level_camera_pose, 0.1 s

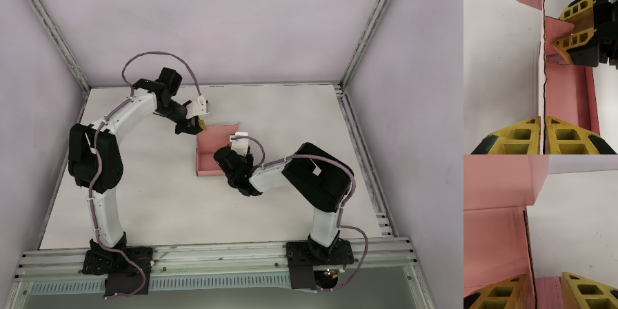R 30 809 539, 5 39 92, 100 1 -5, 22. L -92 733 557, 65 76 4, 5 0 -100, 1. Camera 900, 1 85 53, 100 -1 0
R508702385505539592600501495022 L477683389565576504505500400001

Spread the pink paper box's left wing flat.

R507702385492539592600501508014 L477683389565576503505500400000
